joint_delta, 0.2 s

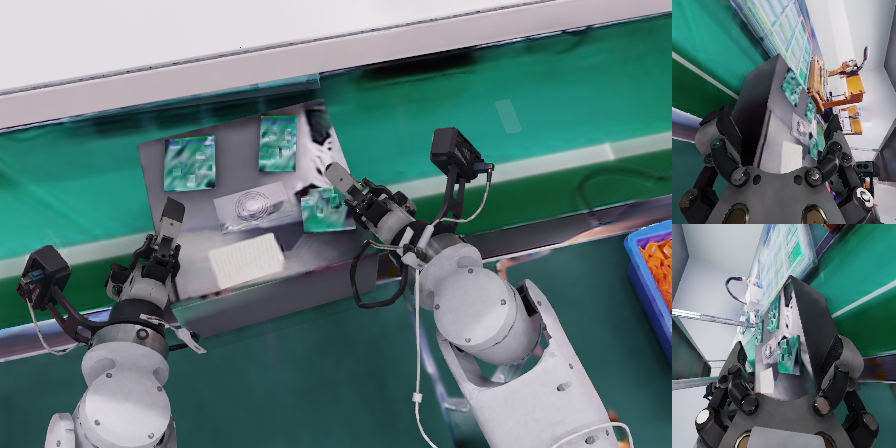R joints -57 -91 77 -73 -30 18 20, 651 -76 157, 89 32 -33, -11 -56 -82, 107. L joints 65 -93 -85 -80 33 18 -18, 635 162 158, 93 -17 -33, 19 -53 82, 113. Camera 247 36 900, 43 -9 -90, -21 -98 0

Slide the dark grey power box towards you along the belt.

R500507502499500499504495 L503503496499498498500496
